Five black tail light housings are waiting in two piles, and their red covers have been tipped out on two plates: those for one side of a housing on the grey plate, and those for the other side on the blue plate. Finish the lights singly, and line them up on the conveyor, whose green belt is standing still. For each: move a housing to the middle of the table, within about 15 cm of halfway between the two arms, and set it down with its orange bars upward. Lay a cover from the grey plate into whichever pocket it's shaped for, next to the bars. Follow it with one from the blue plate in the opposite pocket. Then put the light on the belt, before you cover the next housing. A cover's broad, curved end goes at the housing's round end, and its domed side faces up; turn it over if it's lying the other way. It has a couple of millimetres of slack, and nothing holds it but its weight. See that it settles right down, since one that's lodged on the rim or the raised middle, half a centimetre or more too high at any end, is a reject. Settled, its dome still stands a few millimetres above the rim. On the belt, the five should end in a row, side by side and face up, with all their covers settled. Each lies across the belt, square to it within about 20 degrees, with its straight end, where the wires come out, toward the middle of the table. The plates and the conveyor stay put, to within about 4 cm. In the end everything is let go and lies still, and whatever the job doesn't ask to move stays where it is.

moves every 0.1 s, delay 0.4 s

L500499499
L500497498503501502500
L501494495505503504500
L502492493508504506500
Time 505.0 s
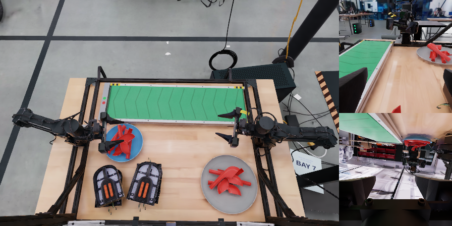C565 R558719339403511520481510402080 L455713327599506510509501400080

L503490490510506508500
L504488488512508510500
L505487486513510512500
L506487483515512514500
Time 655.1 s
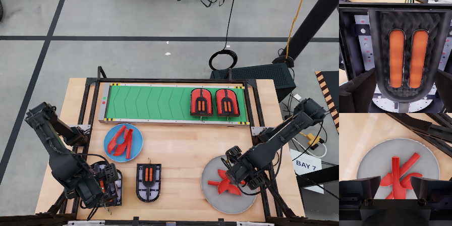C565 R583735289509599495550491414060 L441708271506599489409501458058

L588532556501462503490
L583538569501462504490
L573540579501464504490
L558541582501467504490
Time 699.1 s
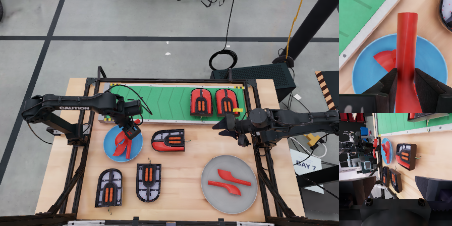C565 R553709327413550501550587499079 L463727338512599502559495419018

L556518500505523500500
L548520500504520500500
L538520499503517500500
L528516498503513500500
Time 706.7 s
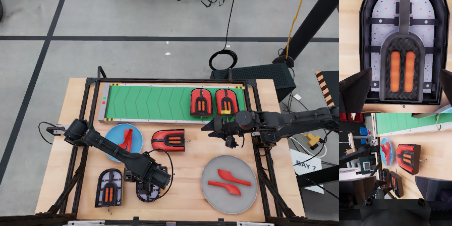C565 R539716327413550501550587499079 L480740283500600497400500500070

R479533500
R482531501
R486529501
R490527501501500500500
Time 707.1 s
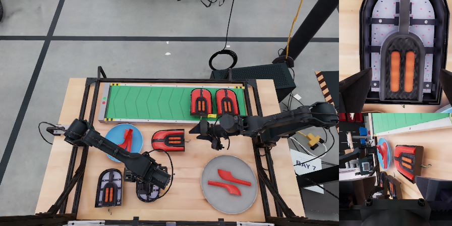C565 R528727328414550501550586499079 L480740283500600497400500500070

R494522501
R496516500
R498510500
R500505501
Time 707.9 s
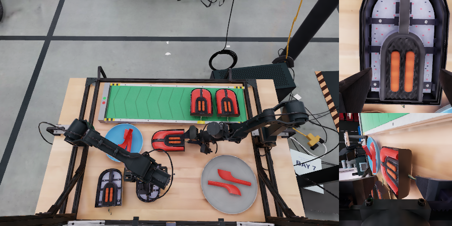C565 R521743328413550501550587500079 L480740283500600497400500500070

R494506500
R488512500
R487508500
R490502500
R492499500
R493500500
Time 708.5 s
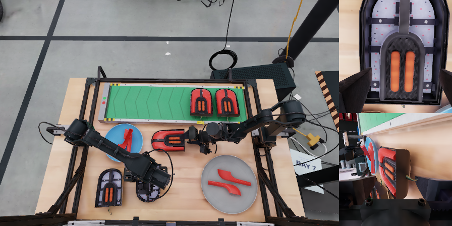C565 R520746328414551501551586500079 L480740283500600497400500500070

R492499500
R492499500
R495499500499500500460
R498499500500500500460
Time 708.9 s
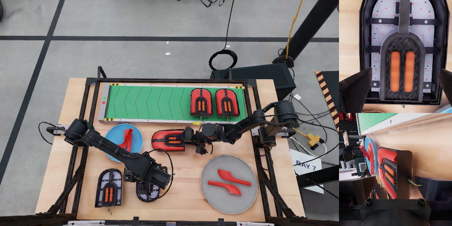C565 R516747328414550501550586500079 L480740283500600497400500500070

R499499500500500500460
R499499500500500501460
R499499500500500501460
R500499500500500500460
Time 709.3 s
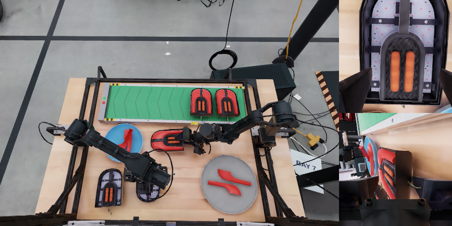C565 R515747328414551501551586500048 L480740283500600497400500500070

R499498500500500500460
R499494500500500502490
R500492500500500504490
R500490500500500504490
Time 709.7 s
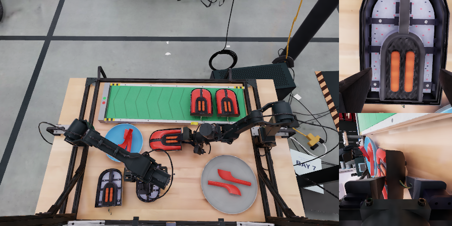C565 R514747328414551501551586500042 L480740283500600497400500500070

R501491500500500503490
R501481500500500504490
R501474500500500504490
R501469500500500504490
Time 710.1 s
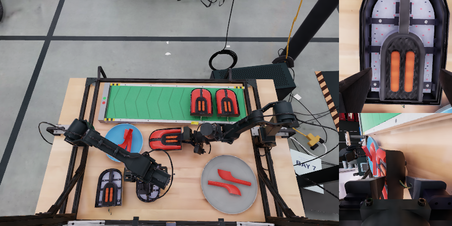C565 R514745328412548501548588500042 L480740283500600497400500500070

R500468501500500504490
R500481500
R500494500
hold
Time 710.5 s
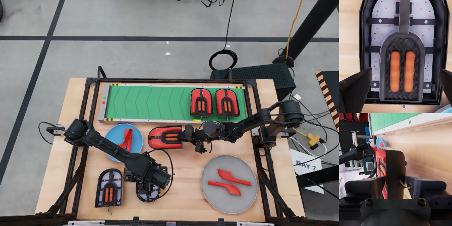C565 R514735328410543501543590500042 L480740283500600497400500500070

hold
hold
hold
hold
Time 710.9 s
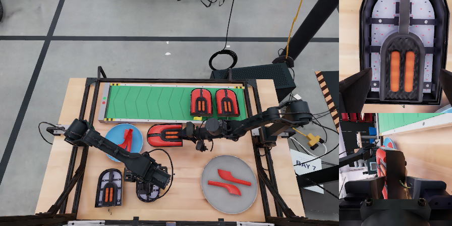C565 R514731328409541501541591500042 L480740283500600497400500500070

R500500507499508500490
R499501513499515500490
R498500516499519500490
R498500516498519500490
R499500516498520501490
R499500515499520501490
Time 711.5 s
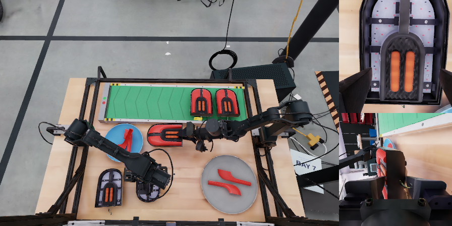C565 R514731330409541510541591496042 L480740283500600497400500500070

R499499515499519501490
R498499515499519501490
R499500515498519501490
R499500515498519500490
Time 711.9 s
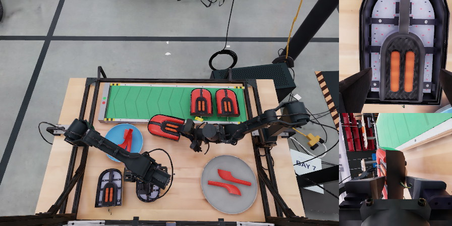C565 R513731336415540533537592485042 L480740283500600497400500500070

R499501515498519500490
R499500515499519500490
R500500515499519501490
R500500515499519501490
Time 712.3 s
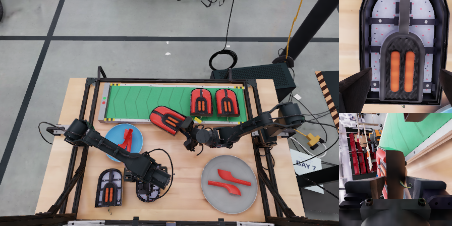C565 R513731342426540554531592475042 L480740283500600497400500500070

R500500516499520501490
R500499515499520500490
R500499515499519500490
R500500515500519500490
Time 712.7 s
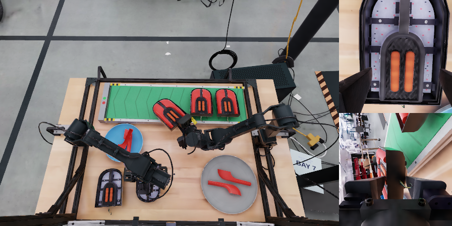C565 R513731348442540571523592467042 L480740283500600497400500500070

R500500515500519501490
R501500515499519501490
R501500515499519501490
R501500515499519500490
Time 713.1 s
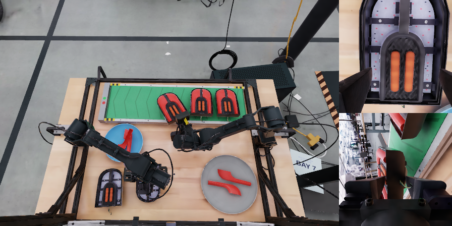C565 R512731354463540584513592462042 L480740283500600497400500500070

R500506515499519500490
R500511514499519500490
R500516508500511500490
R500517502501504500490
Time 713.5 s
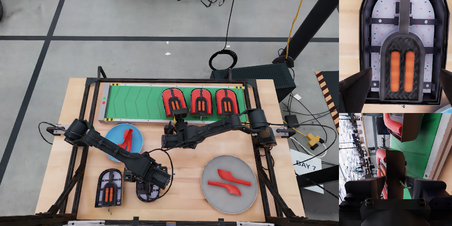C565 R512731360486540590501591459041 L480740283500600497400500500070

R499514500
R499508500
R500504501
R500505500
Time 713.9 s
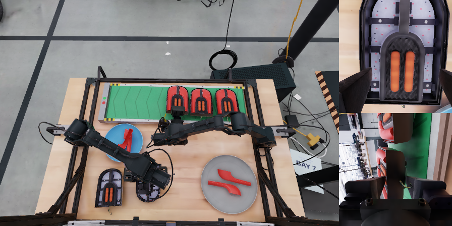C565 R512737363501541591493591460041 L480740283500600497400500500070

R501503500500500499514
R501502500500500499511
R501501501500500499509
hold
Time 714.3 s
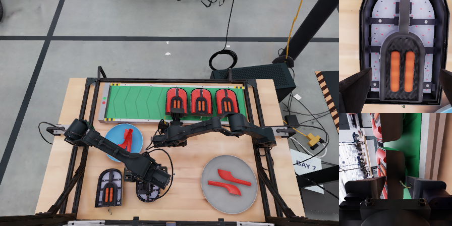C565 R512739363501540592493592460041 L480740283500600497400500500070

hold
hold
R501498493
R500494486
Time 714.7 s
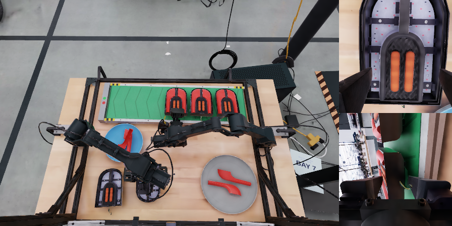C565 R512739363501540592494592460052 L480740283500600497400500500070

R500492482
R500492482
R501484490
R501474496
R501469500500500500509
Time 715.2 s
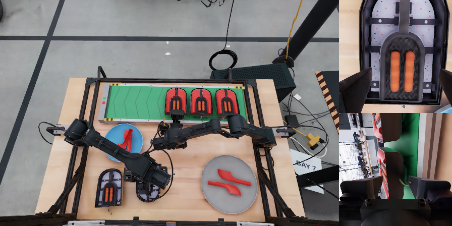C565 R512737359501540592494592461052 L480740283500600497400500500070

R501468500500500500509
R500481500500500500505
R500493500
R500500500
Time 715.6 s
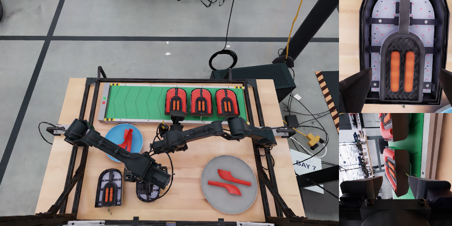C565 R512729356501540592493592461054 L480740283500600497400500500070

hold
hold
hold
hold
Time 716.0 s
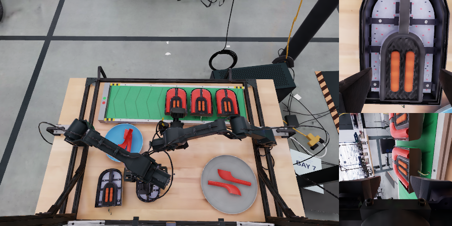C565 R512724356501539592494592461060 L480740283500600497400500500070

R503498494497499503500
R510492479491498509500
R519487461484498516500
R527486452480497518500
R528489456480497517500
R520493471486497511500
R509498487493499505500
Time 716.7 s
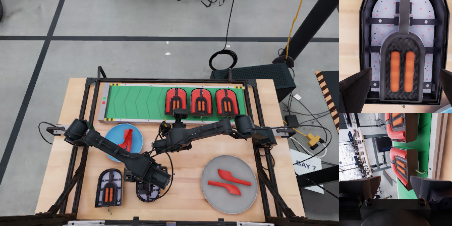C565 R516721349495549587484586451060 L480740283500600497400500500070

R502500498
hold
hold
hold
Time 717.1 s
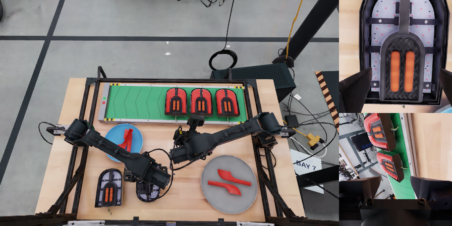C565 R524717336483564575474571434060 L480740283500600497400500500070

hold
R502502495499500500500
R505508484494499502500
R510516467487498504500
R516522451480496506500
R524526440475495505500
R531529433471495503500
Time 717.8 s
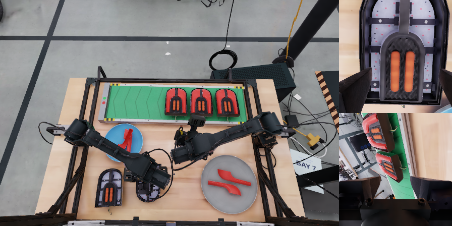C565 R525718334483566573473569432060 L480740283500600497400500500070

R539529430470495501500
R545526432470495499500
R549523437471495496500
R548518446474495494500
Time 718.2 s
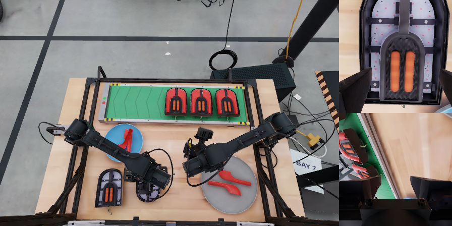C565 R535728312475584548473542413060 L480740283500600497400500500070

R545514456479495493500
R536510468484496494500
R522506482490498496500
R509502493496500499500
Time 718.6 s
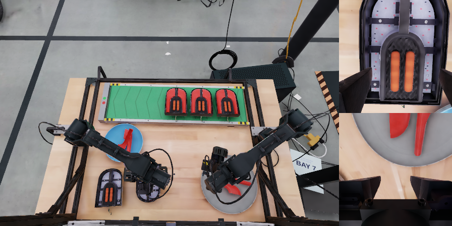C565 R554737287477597510479506402060 L480740283500600497400500500070

R502500499
hold
hold
hold
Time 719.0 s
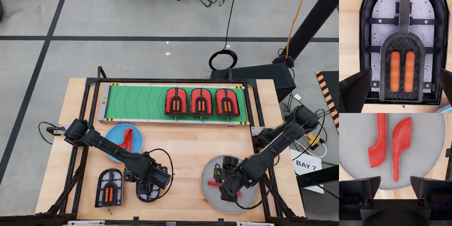C565 R564740278483598495482492402060 L480740283500600497400500500070

L501506500
L501512500
L500515499501501500500
L500512499
L501509500
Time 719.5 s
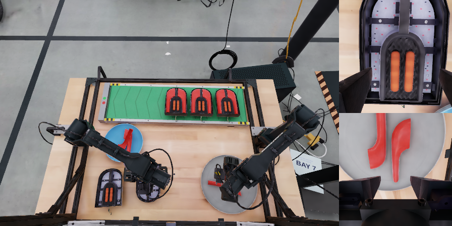C565 R564740278482598495482492402060 L480740283500600497400500500070

L501508500
L501508500
L500509500
L500506500
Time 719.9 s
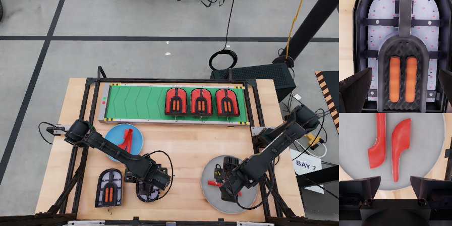C565 R564740278482598495482492402060 L480745283500600498400500500070

L500505500
L500503500
L500504500
L500503500501500500460
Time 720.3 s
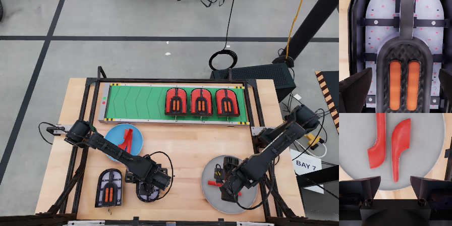C565 R564740278482598495482492402060 L480748283500600498400500500070

L500501500501500500460
L500500500500500500460
L500500500500500500460
L500500500500500500460
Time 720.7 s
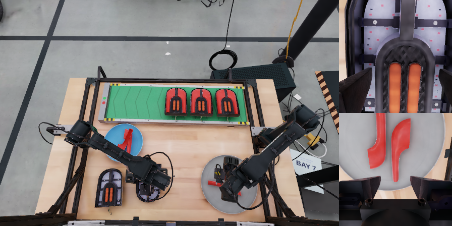C565 R564740278482598495482492402060 L480749283500600498400500500058

L500497500
L500494500
L500492500
L501492500
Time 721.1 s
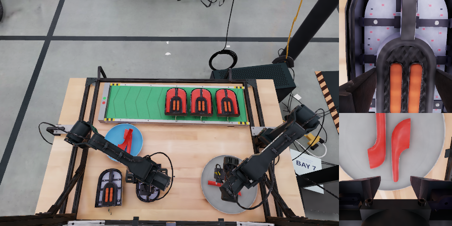C565 R564740278482598495482492402060 L480749283500600498400500500058

L501478500
L500464500
L500473500
L500490500
hold
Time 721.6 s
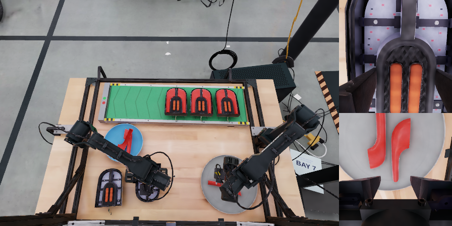C565 R564740278482598495482492402060 L480745283500600498400500500058

hold
hold
L502499501500498500490
L503500503500495500490
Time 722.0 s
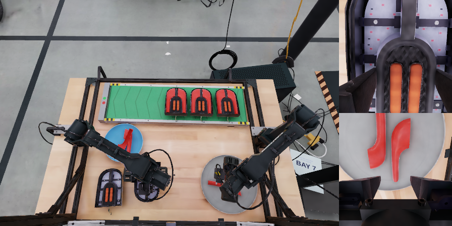C565 R564740278482598495482492402060 L480738283500600498400500500058

L505500504500491500490
L507500506500486500490
L510500509500482500490
L511500511499479500490
L513500513499475500490
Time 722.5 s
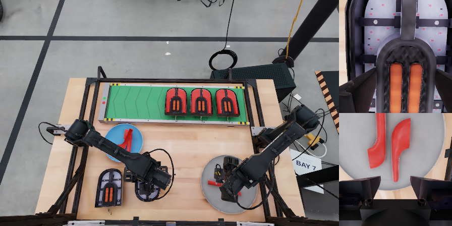C565 R564740278482598495482492402060 L481738284500600498400499494058

L514500515499472501490
L516500517499469501490
L516500518499468501490
L516501520500466500490
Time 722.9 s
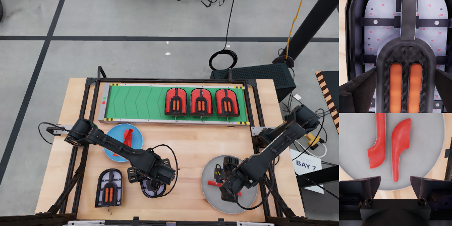C565 R564740278482598495482492402060 L485738288500600499406500466058

L516501521500465500490
L516501521499465501490
L515501523499465501490
L514502523499465500490
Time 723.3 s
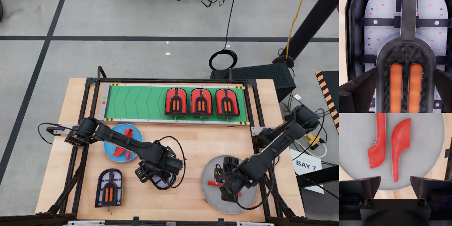C565 R564740278482598495482492402060 L491739295500600499430499429058

L513502522499465500490
L512501522499467500490
L511501522499469500490
L511501520499471500490
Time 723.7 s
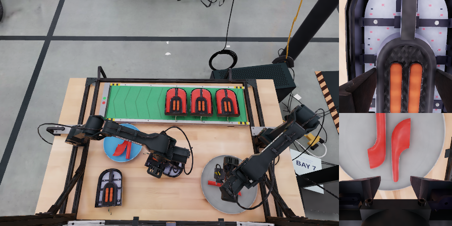C565 R564740278482598495482492402060 L497740304500600499472499404058

L509502518499473501490
L508502517499476500490
L506501515499479500490
L505500512500484500490
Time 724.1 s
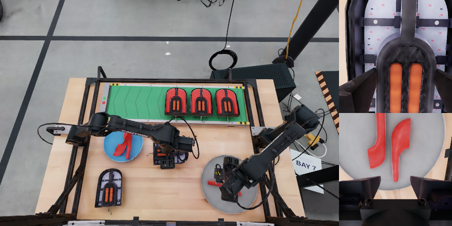C565 R564740278482598495482492402060 L502741313500600499516499401058

L504500509500488500490
L502500504500493500490
hold
hold
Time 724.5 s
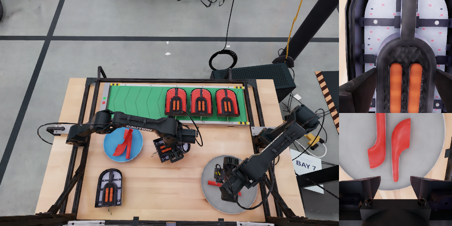C565 R564740278482598495482492402060 L505741319500600499544499410058

hold
hold
hold
L500506500
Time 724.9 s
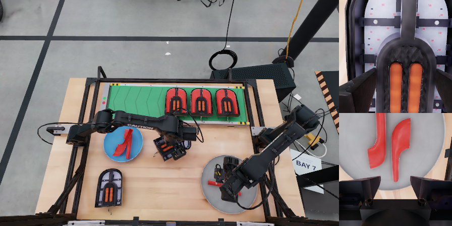C565 R564740278482598495482492402060 L505742320500600500550500413058

L500512500
L499510500
L500509499
L500512499
L500508500
L500505500
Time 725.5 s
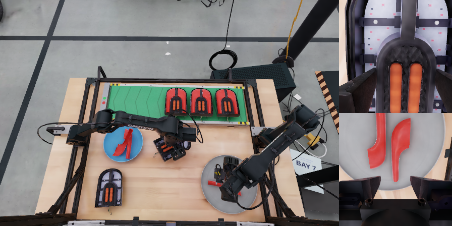C565 R564740278482598495482492402060 L505745320500600500550500413058

L500504500
L500504500
L500504500
L499503500501501500514
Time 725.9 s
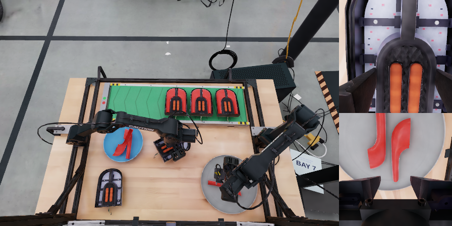C565 R564740278482598495482492402060 L505748320500600500550500413058

L499502500501500500513
L499501500500500500511
L500501500
hold
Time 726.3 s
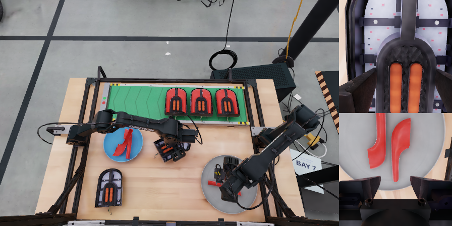C565 R564740278482598495482492402060 L505749320500600500550500413058

hold
hold
L499495499
L499489499
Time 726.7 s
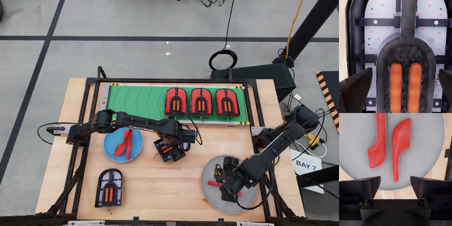C565 R564740278482598495482492402060 L505749320501600500549500413069

L500486500
L500485500
L500479501500500500510
L499474500500500500510
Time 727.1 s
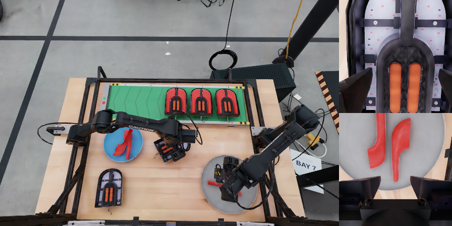C565 R564740278482598495482492402060 L505747320501600500549500413069

L500482500500500500506
L500495500
hold
hold
